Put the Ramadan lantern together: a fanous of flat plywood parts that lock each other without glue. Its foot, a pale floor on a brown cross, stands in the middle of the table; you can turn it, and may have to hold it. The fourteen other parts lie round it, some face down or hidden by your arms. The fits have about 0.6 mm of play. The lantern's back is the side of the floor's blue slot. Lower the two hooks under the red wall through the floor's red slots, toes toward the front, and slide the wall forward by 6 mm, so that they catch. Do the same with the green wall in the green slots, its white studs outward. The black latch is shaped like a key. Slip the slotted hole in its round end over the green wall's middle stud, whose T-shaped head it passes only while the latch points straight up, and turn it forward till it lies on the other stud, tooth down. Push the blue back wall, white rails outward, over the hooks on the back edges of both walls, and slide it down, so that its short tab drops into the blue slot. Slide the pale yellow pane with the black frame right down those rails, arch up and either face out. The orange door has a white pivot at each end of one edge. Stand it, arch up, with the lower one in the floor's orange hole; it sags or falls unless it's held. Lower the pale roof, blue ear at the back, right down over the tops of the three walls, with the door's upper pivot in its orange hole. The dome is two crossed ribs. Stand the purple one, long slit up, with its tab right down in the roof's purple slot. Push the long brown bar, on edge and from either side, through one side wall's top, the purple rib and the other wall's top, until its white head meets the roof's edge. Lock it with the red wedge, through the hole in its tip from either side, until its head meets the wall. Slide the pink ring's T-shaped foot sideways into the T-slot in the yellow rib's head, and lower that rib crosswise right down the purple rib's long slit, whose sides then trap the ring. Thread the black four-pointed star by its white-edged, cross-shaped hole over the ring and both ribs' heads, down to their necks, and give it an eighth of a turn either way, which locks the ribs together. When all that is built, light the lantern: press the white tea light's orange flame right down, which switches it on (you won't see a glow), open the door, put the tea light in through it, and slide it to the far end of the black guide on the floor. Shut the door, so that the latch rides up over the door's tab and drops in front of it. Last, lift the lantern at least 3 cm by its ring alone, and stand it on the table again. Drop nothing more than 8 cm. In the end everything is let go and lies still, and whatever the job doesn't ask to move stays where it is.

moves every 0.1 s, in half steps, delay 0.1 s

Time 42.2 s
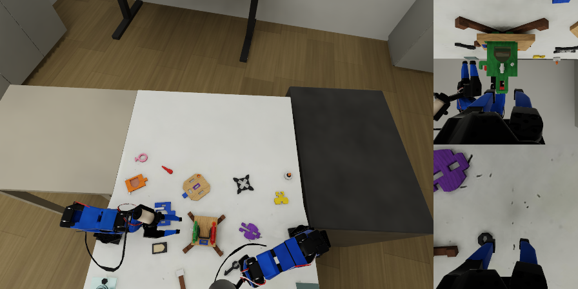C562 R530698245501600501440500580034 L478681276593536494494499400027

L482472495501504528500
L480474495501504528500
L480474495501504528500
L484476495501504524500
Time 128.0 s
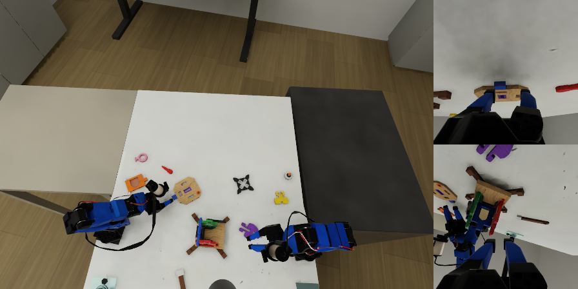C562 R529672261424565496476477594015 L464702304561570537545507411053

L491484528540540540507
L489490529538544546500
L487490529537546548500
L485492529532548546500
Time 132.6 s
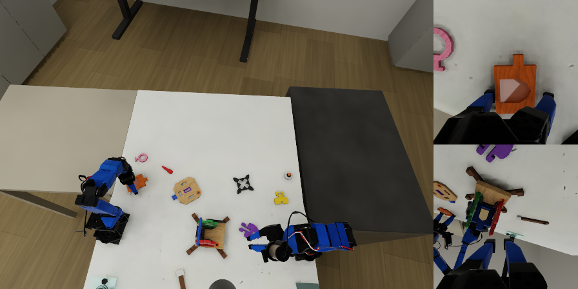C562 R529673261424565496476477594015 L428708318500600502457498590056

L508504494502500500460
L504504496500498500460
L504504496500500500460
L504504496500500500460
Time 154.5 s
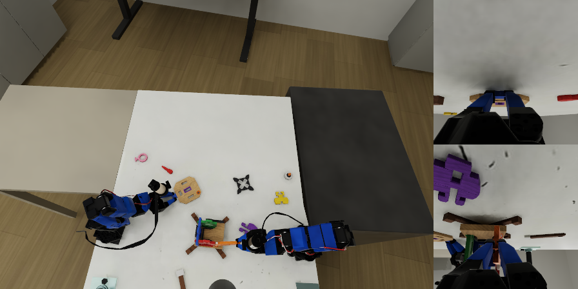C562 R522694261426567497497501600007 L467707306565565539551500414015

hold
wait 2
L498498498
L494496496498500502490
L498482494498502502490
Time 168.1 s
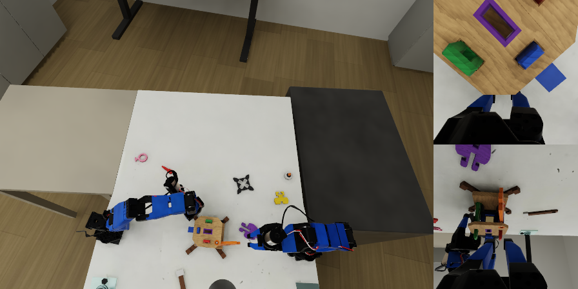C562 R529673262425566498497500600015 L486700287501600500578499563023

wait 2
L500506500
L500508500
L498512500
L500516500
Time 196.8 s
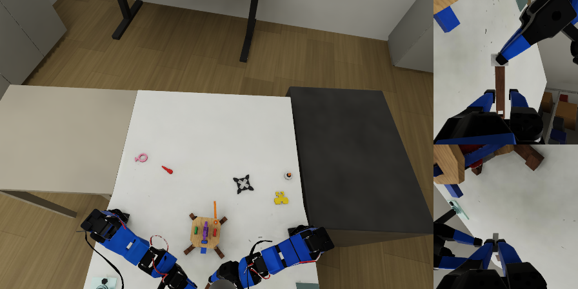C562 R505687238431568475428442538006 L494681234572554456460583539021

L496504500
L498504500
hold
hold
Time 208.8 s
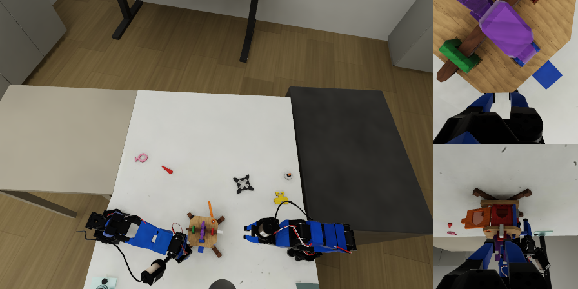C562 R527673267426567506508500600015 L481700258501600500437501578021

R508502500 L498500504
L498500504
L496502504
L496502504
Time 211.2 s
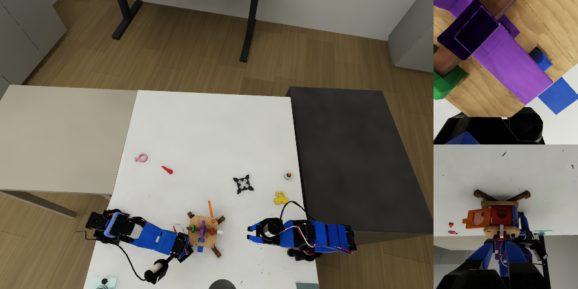C562 R529673267426567506508500600015 L482707258500600500437500578014

L500500494500500498487
L500500494500500500487
L500500494
L500500496
L500500496
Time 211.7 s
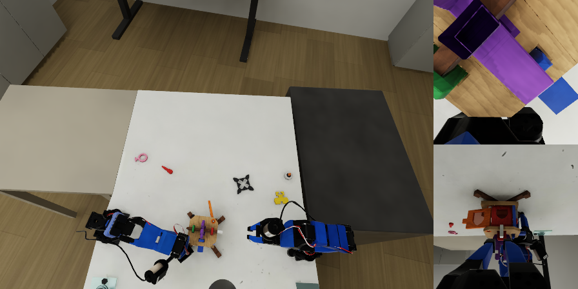C562 R529673267426567506508500600015 L482707258500600500437500578014

L500500496
hold
L498500506500510498490
L497498514498518496490
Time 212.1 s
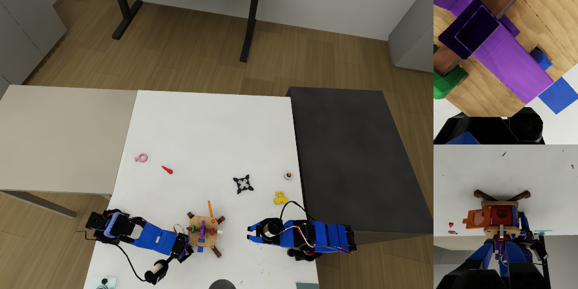C562 R529673267426567506508500600015 L482707258500600500437500578014

L491500519500526498490
L487500523500526500490
L487500525500528500490
L487500529500530500490
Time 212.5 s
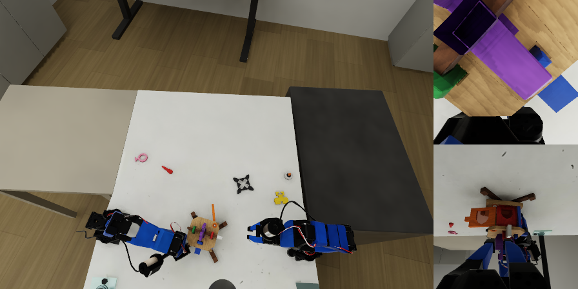C562 R529673267426567506508500600015 L479707260500600500457500590014

L490500533500534500490
L490500535500536500490
L492500536500536500490
L494500536500538500490
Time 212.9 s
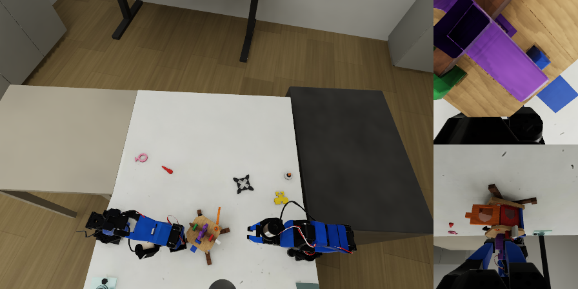C562 R529673267426567506508500600015 L477707265500600500481500598014

L496500538500540500490
L496500540500540500490
L498502540500540500490
L500502540500540502490
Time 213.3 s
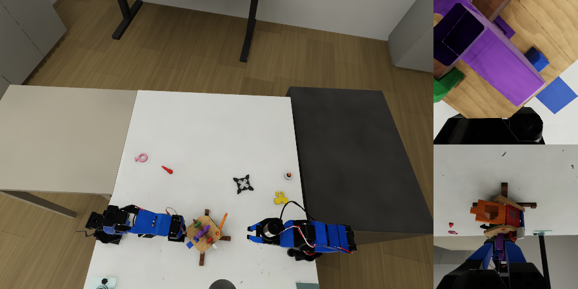C562 R529673267426567506508500600015 L476707272500600500518500598014

L504502538500540502490
L508500538500540500490
L510500538500536500490
L512500537500534500490
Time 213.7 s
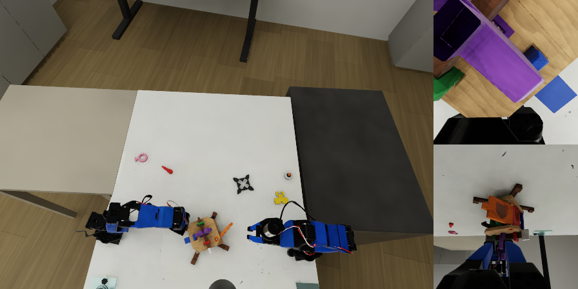C562 R529673267426567506508500600015 L478707277500600500545500589014

L512500533500532500490
L512500529500530500490
L512500529500528500490
L511500527500526500490
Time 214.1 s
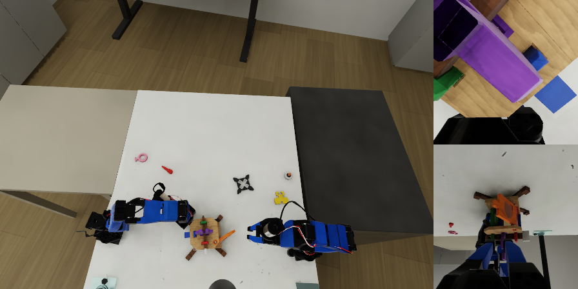C562 R529673267426567506508500600015 L480707282501600500567500575014

L511500523500522500490
L511500521500520500490
L505500518500510500490
L499500512
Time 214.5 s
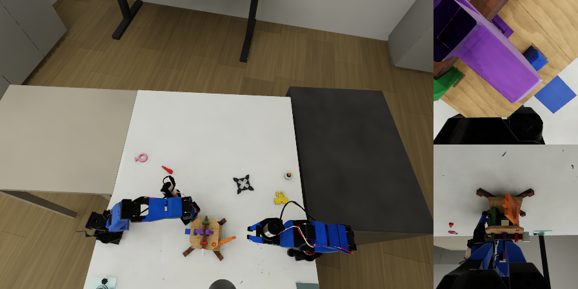C562 R529673267426567506508500600015 L483707284501600500578499562014

L499500510
L499500510
L499500510
L499500510
L499500510
L498500508
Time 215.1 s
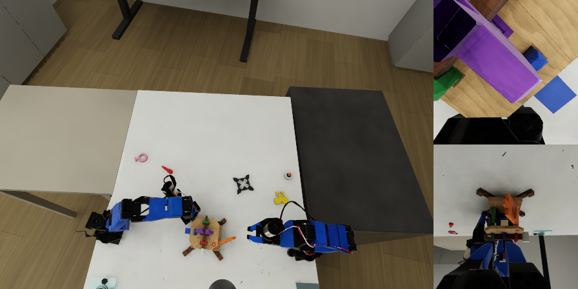C562 R529673267426567506508500600015 L483707285501600500579499561014

L498500504
hold
hold
hold
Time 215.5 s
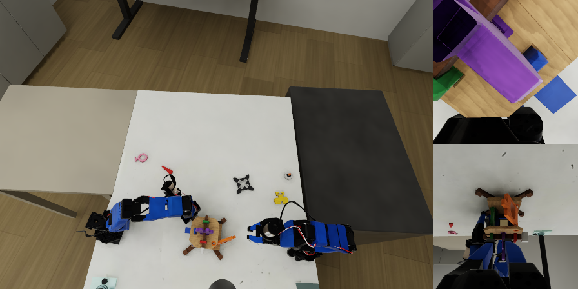C562 R529673267426567506508500600015 L483707285501600500579499562014

hold
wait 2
L502500500500500500514
L502500498500502500511
R500498500 L502500500500502500508
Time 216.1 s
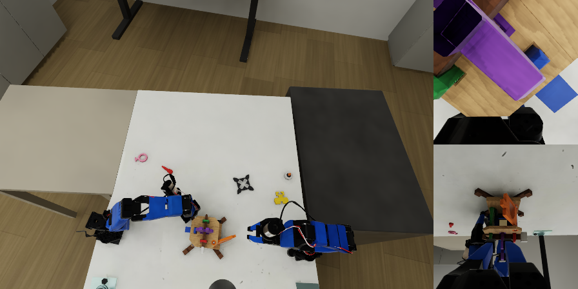C562 R529673267426567506508500600015 L483707286501600500578499563019

L504500498
R500496500500500502500 L504494498500502498500
L504486498
L504474502500492498500
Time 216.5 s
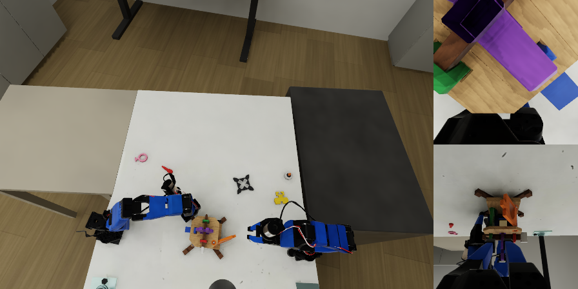C562 R529673267426567506508500600015 L483706287500600500578500563023

L504466504500482498500
L501472516500454498500
L501480526500432498500
L498492534500418500500
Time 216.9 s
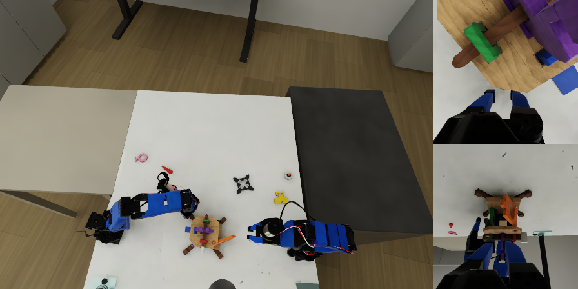C562 R529673267426567506508500600015 L483701289501600500561500580023

L496500536500412502500
L492500540500410502500
L492500538500410500500
L490500539500408500500
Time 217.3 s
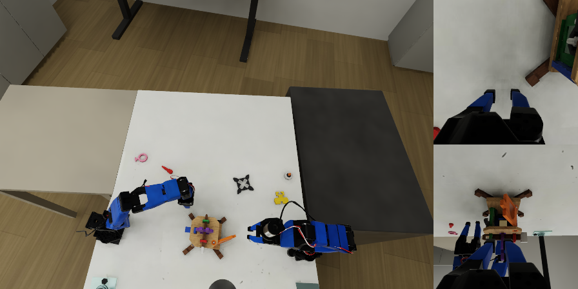C562 R529673267426567506508500600015 L482700298501600501497499600023

L490498541500408502500
L488498543500410502500
L486500541500410500500
L482500539500408500500
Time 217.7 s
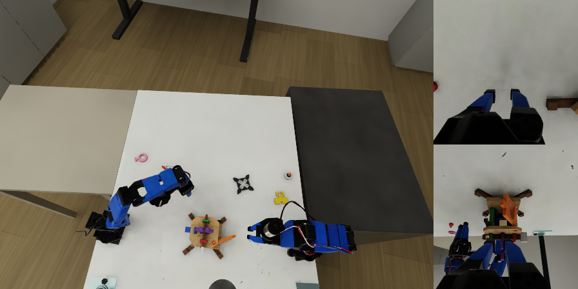C562 R529673267426567506508500600015 L480700307501600501433500574023

L480500541500408500500
L478500541500410502500
L476500539500410502500
L474500539500408502500
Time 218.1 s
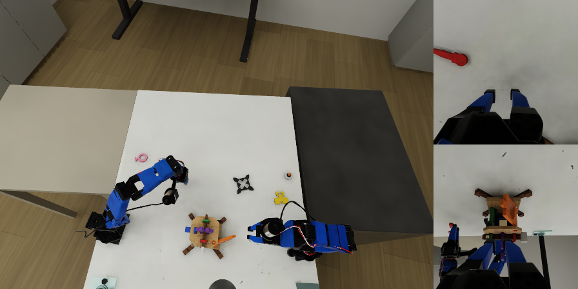C562 R529673267426567506508500600015 L475700316501600501401500513023

L472500540500408500500
L468500538500410500500
L468500534500410502500
L470500530500420502500
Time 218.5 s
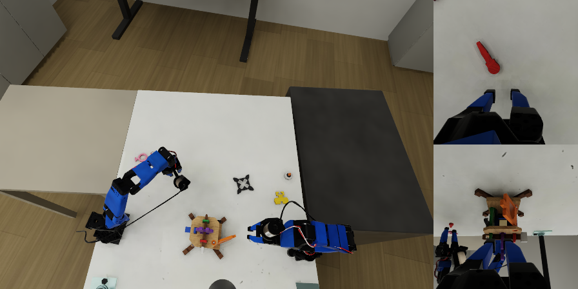C562 R529673267426567506508500600015 L469699325500600501416501445023

L473498523500432500500
L483500513500458500500
L494500504498484500500
L500500500500494500500
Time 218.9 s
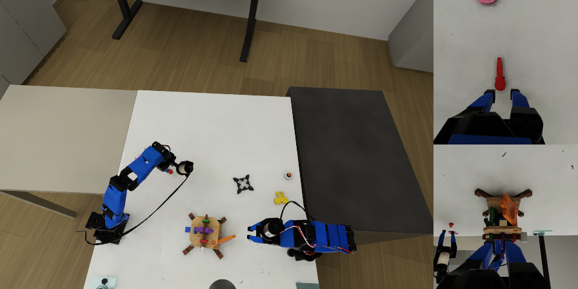C562 R529673267426567506508500600015 L464699330500600501445501416023

hold
hold
hold
hold
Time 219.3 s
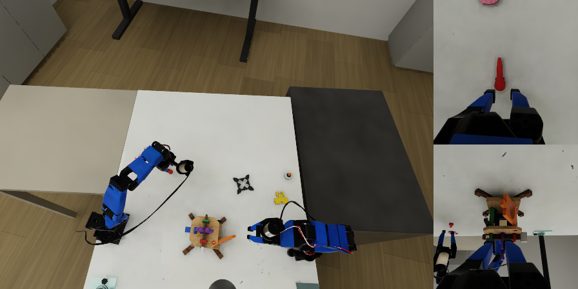C562 R529673267426567506508500600015 L463699330500600501447501415023

L502502498
L504504498502500498500
L506516496
L508526492500502500500
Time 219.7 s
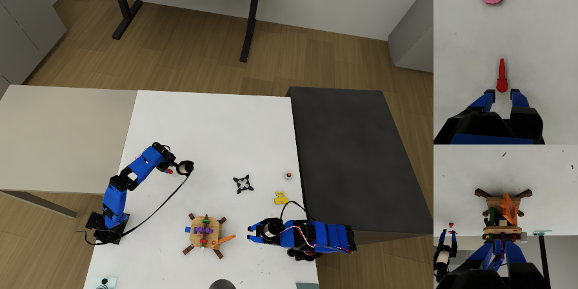C562 R529673267426567506508500600015 L463701330499600500448500415023

L504522492
L504518492498502502500
L504516494
L506516498
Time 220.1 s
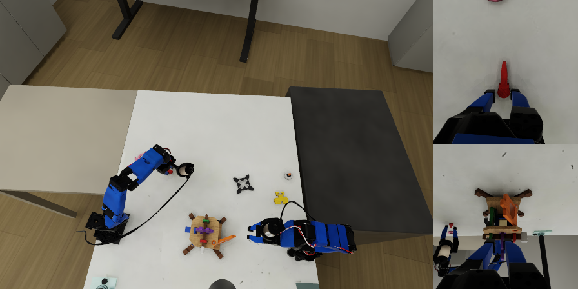C562 R529673267426567506508500600015 L463704329499600500449499414023

L504520496
L504520494
L506510502500504500494
L506502508500504500494
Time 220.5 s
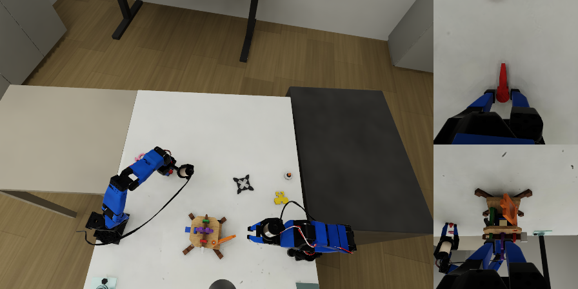C562 R529673267426567506508500600015 L463707329499600500449500414022

L506502504498502500478
L504502500498502502481
L502502498500504500485
L502502498500502500485
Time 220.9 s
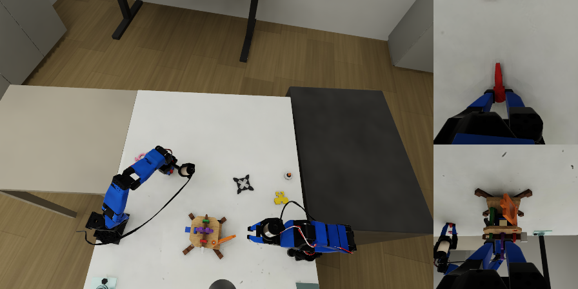C562 R529673267426567506508500600015 L464707330500600500449500414015

L504500498500502500485
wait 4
L498498498500504500490
L496496500
L494496500500522500490
L494496502502540498490
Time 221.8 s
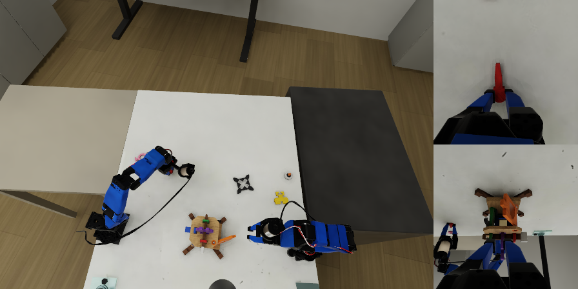C562 R529673267426567506508500600015 L463707330499600500445499417015

L492496500502562498490
L488496499502580500490
L484496499500584500490
L482496499500586498490
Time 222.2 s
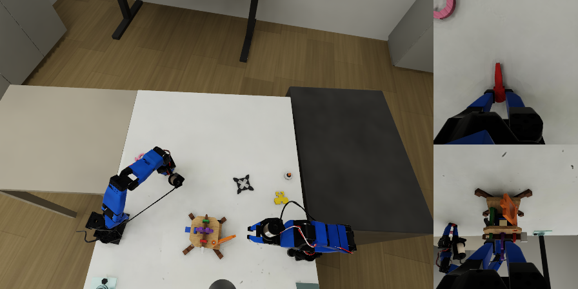C562 R529673267426567506508500600015 L462707328499600499410499457015

L480498497502588498490
L480498497502588498490
L480496497502584498490
L480496499502580498490
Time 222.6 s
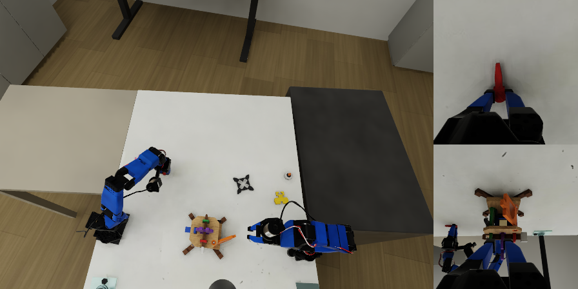C562 R529673267426567506508500600015 L459707326499600499403499525015

L484500501500562500490
L486502501502544498490
L490502501502524498514
L492500502500508500509
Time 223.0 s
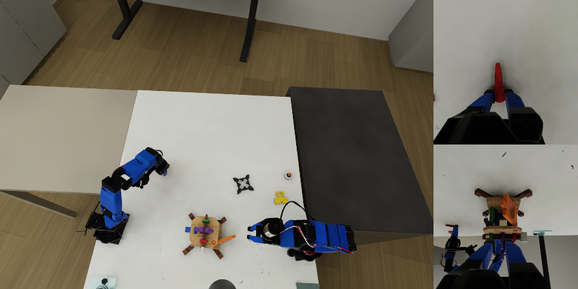C562 R529673267426567506508500600015 L456707326500600500424500565016

L496500504500504500506
L496500504
L494500504
L492502504498498500500
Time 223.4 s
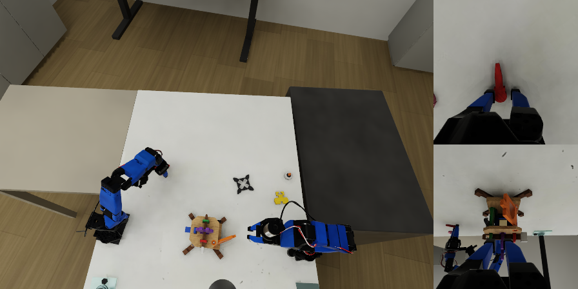C562 R529673267426567506508500600015 L456707326500600501425499567023

L494494506
L498486506502498498500
L498474504504486498500
L498464504504474498500
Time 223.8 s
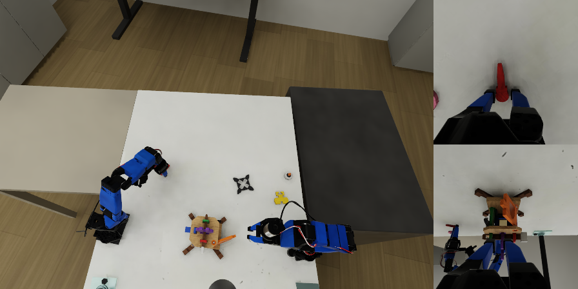C562 R529673267426567506508500600015 L456706326500600500424500565023

L502472506508444496500
L504484508510420491500
L502492504507412490500
L502494506509408487500
